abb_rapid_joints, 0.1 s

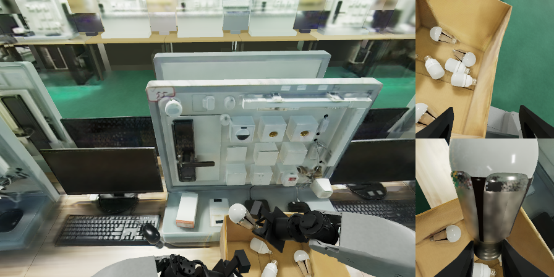R joints -50 -61 85 118 -51 -34 -1, 478 -94 344, 40 51 -76, 87 -46 14, 26. L joints 33 53 -78 -122 54 30 10, 311 -39 334, 1 -80 -60, -92 -24 31, 65. Torso joints -77. Base. Camera 156 59 980, 77 1 -64, 1 -100 0
T_ROB_R: MoveAbsJ [-50.2,-60.5,84.5,117.6,-50.6,-34.2,-1.3], vmax, fine, tool0;
T_ROB_R: g_MoveTo 26.2;
T_ROB_L: MoveAbsJ [33.0,53.1,-78.0,-122.2,54.5,29.7,9.7], vmax, fine, tool0;
T_ROB_L: g_MoveTo 64.6;
Set_torso [-77.3];
Set_base [0.0,0.0,0.0];

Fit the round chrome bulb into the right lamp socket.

T_ROB_R: MoveAbsJ [-52.4,-61.6,86.3,118.3,-42.8,-31.7,2.6], vmax, fine, tool0;
T_ROB_R: g_MoveTo 8.4;
T_ROB_L: MoveAbsJ [31.5,54.1,-75.4,-121.5,61.0,27.7,10.4], vmax, fine, tool0;
T_ROB_L: g_MoveTo 69.3;
Set_base [0.0,0.1,0.0];
